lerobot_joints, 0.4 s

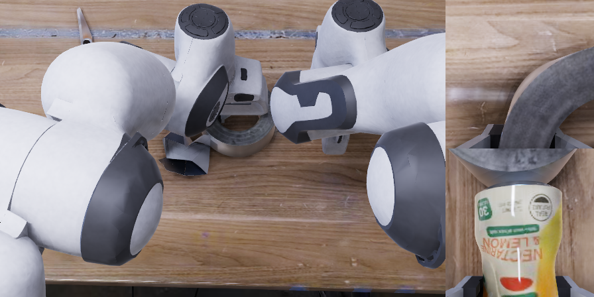R joints 1 37 5 -116 -6 152 -34, 587 -177 45, 0 1 -100, 100 -1 0, 54. L joints -19 42 -2 -108 2 150 23, 583 26 29, -1 0 -100, 0 -100 0, 28. Camera 18 -6 1127, 42 1 -91, 1 -100 0
{"right_j1.pos": 1.1, "right_j2.pos": 36.7, "right_j3.pos": 5.5, "right_j4.pos": -116.2, "right_j5.pos": -6.1, "right_j6.pos": 152.4, "right_j7.pos": -33.6, "right_grip.pos": 69, "left_j1.pos": -19.5, "left_j2.pos": 42.4, "left_j3.pos": -1.7, "left_j4.pos": -107.5, "left_j5.pos": 1.9, "left_j6.pos": 149.8, "left_j7.pos": 22.6, "left_grip.pos": 36}

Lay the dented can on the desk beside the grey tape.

{"right_j1.pos": 0.7, "right_j2.pos": 36.2, "right_j3.pos": 5.3, "right_j4.pos": -117.1, "right_j5.pos": -6.3, "right_j6.pos": 153.2, "right_j7.pos": -34.2, "right_grip.pos": 61, "left_j1.pos": -18.8, "left_j2.pos": 42.0, "left_j3.pos": -1.9, "left_j4.pos": -108.6, "left_j5.pos": 2.0, "left_j6.pos": 150.4, "left_j7.pos": 23.1, "left_grip.pos": 27}
